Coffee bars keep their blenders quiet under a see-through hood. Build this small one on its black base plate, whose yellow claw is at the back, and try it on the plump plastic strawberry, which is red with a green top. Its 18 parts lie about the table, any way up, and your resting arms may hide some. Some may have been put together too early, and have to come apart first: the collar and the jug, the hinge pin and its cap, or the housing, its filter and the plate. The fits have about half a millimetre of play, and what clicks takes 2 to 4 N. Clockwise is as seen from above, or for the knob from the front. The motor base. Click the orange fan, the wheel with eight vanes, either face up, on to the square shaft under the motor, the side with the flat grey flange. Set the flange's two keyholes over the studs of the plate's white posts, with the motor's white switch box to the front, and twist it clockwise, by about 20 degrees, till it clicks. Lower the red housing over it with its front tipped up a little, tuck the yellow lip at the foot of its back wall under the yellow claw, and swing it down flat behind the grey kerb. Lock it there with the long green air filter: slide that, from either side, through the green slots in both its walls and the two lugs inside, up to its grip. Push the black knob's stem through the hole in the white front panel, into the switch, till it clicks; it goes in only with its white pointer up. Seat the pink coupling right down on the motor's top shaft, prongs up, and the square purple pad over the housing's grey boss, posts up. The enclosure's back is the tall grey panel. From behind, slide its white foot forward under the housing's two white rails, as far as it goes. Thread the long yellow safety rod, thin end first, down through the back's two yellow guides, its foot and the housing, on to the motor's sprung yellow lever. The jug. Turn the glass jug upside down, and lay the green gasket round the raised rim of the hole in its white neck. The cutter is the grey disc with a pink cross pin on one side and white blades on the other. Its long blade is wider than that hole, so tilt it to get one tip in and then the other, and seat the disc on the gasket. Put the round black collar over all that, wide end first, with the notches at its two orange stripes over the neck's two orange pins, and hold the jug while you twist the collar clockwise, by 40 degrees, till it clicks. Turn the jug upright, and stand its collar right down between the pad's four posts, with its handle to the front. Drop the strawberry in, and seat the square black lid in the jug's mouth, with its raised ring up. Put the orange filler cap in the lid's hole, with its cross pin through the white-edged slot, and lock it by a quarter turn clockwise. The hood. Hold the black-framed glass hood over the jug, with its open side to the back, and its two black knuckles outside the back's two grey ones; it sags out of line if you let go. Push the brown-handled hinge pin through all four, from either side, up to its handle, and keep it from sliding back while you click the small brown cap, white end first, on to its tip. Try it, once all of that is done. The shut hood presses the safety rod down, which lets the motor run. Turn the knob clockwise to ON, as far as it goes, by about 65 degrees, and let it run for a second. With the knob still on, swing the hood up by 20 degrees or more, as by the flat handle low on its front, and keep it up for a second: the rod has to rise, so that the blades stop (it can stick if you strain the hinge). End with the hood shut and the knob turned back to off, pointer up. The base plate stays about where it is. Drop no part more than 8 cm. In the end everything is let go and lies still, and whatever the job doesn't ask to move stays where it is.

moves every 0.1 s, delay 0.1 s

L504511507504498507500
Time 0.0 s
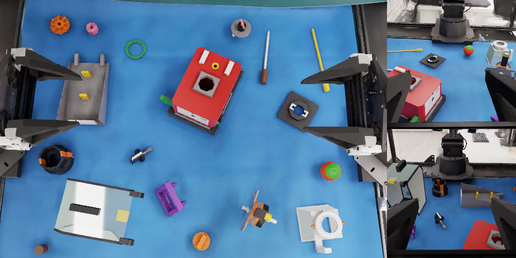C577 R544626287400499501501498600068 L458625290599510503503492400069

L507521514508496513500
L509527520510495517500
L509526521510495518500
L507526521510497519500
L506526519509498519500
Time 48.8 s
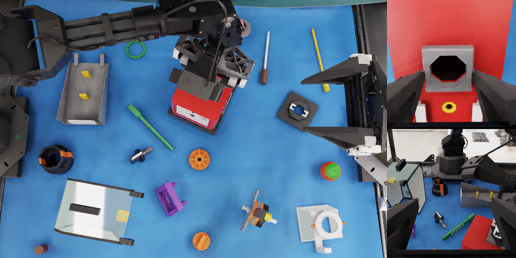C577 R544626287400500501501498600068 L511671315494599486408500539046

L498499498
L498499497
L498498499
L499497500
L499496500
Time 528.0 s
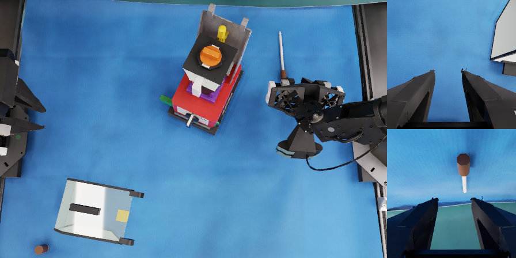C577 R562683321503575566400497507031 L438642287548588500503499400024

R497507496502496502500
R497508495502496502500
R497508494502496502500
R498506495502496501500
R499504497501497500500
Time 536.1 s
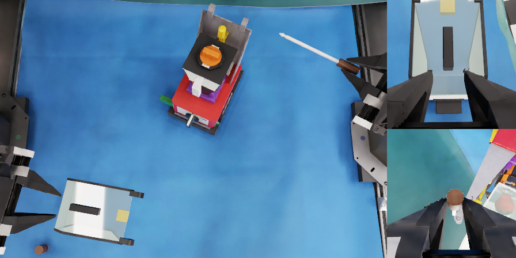C577 R566632308453564561459546421013 L447643250563577489485498401028

R494502501502497498490
R495500500
R496500499
R497500499
R497500499
R496500499
R496500499
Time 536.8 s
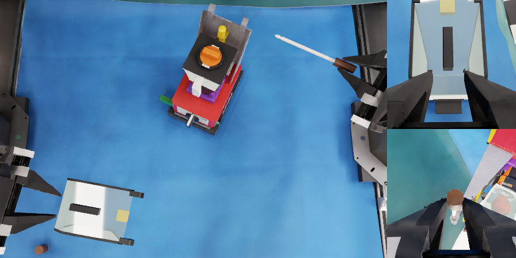C577 R565633309452564560462547420013 L447643250563577489485498401028

R497499499
R498499500
hold
hold
hold
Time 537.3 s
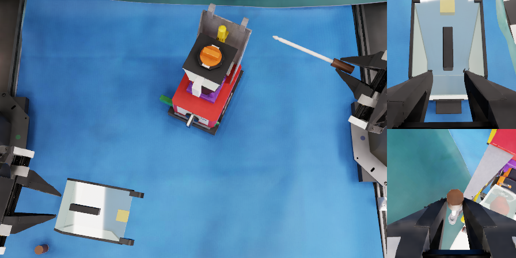C577 R564633309453564561463548421013 L447643250563577489485498401028

L507508499
L513515497
L515518498
L512519501
L509517502
L507515502
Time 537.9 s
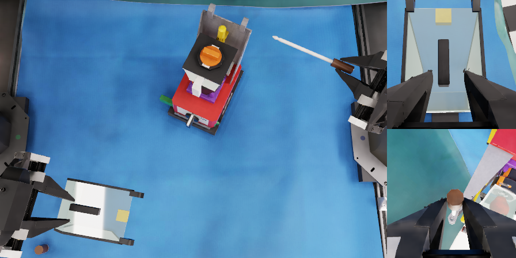C577 R564633309452564561463549421013 L452647248564576488485497401028

L506513502
L504510503
L503510503
L503511504
L504512503
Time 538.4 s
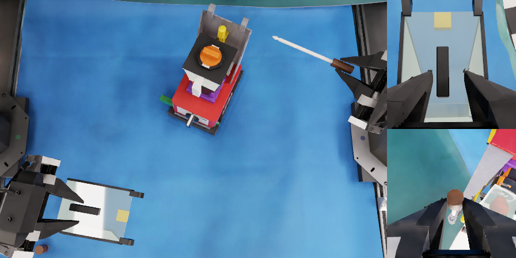C577 R564633309452564561463549421013 L454650247564576488485497401028

L504511503
L502508504
L500506504
L498506504
L498505504
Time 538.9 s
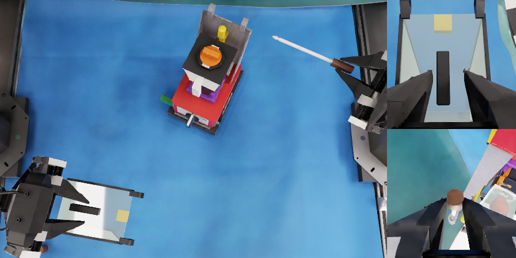C577 R564633309452564561463549421013 L456652247564576488485497401028

L498505504
L498505504
L499504503
L500502502
hold
hold
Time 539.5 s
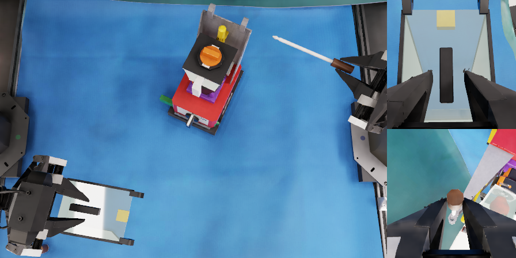C577 R564633309453564561463549421013 L455653248563577489485498401028

L499500500500500500471
L500501500500500500471
L500500500500500500484
L500500500500500500489
L500500500500500500489
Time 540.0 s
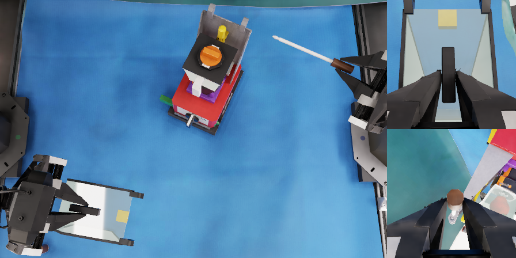C577 R564633309452564561463548421013 L455653248563577489485498401012

L500500500500500500489
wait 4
L503484501500498500490
L506469503500496500490
L517453510500489500490
L527444515499483499490
L529443521499479500490
L528444524499478500490
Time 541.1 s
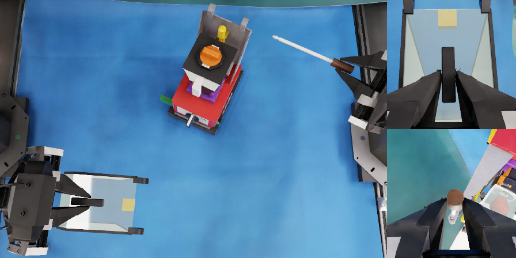C577 R564633309452564561463548421013 L461640253562579499499500400012

L523445525498477500490
L520445527498477500490
L516447528498477501490
L513449529497478501490
L515454528496478501490
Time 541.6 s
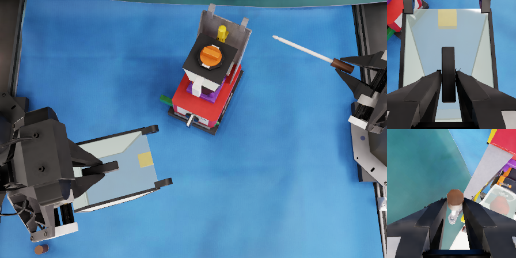C577 R564633309452564561463548421013 L470620264556581520532501405012

L517458527496477501490
L523466526497477501490
L527472525497478501490
L519481517497485500490
L520485518497486499490
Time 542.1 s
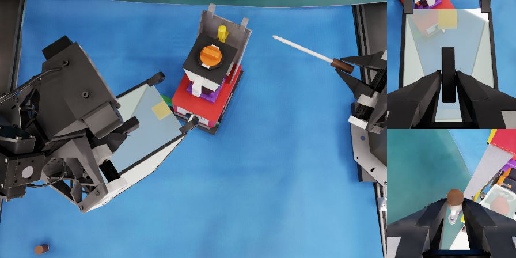C577 R564633309452564561463548421013 L480608275543584533561500421012

L525486520497485499490
L523488520497486499490
L522490524497485499490
L524492525497483499490
L520492523497485499490
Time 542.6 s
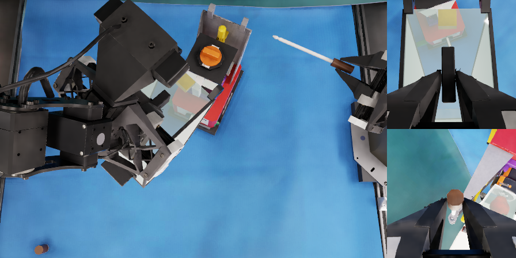C577 R564633309452564561463548421013 L491607282533586539576500435012

L517493523498487498490
L513492522498488498490
L511492520498489498490
L509491517498491498490
L506490513498493497490
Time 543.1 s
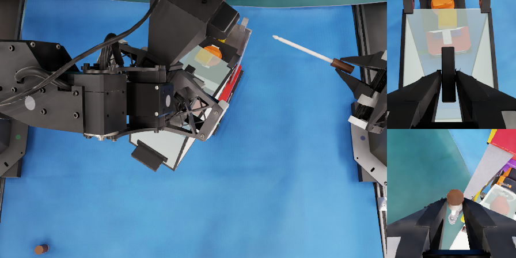C577 R564633309452564561463548421013 L499609292523588542586501450012

L503490510498494497490
L502490509499495497490
L501490509499495497490
L501490509499495496490
L501490509499496496490
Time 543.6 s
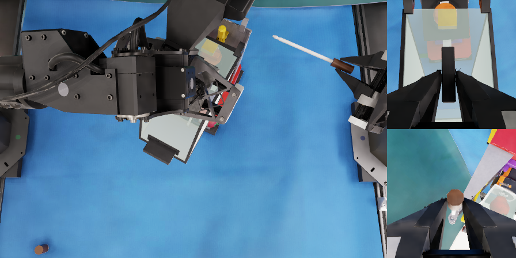C577 R564633309452564561463548421013 L502610295520588542590501456012

L501489509499496497490
L499488506499497497490
L497488504500498497490
L496487502500498496490
L496487502500499496490
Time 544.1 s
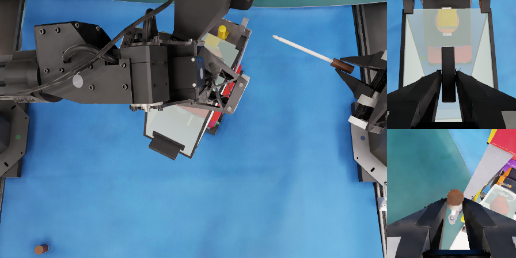C577 R564633309452564561463548421013 L503611298518589542591501459012

L496487502500499496490
L496487502500499497490
L496488502500499497490
L496489501500499497490
L497491501
L498494500
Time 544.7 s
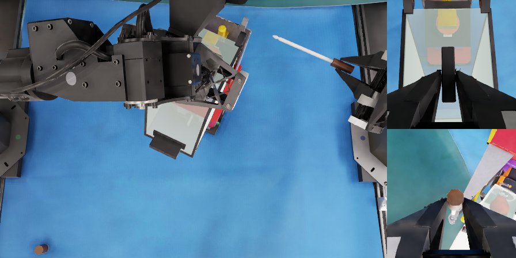C577 R564633309452564561463548421013 L503609298519588543592499460012

L499497500
hold
hold
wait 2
L503512506
L506522512
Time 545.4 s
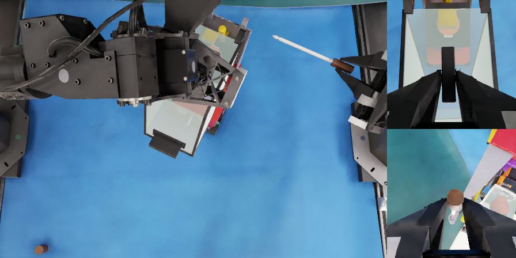C577 R564633309452564561463548421013 L503608298521588543592498460012

L508528515
L507528516
L505525512500500501490
L503521508
L502517506
